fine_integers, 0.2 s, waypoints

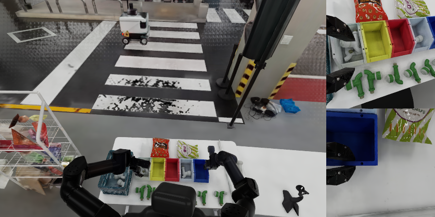R 496 -325 67, 18 0 -98, -2 -100 0, 10. L 412 194 190, 13 -31 -94, -96 20 -20, 66. Camera -100 46 1386, 70 1 -72, 3 -100 1
49640,-32451,6691,31273,-299,2787,1021,41206,19446,18988,18663,-23630,5014,6632

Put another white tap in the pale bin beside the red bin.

49638,-32452,6691,31280,-286,2777,0,40693,22950,19299,18262,-24264,4686,6534
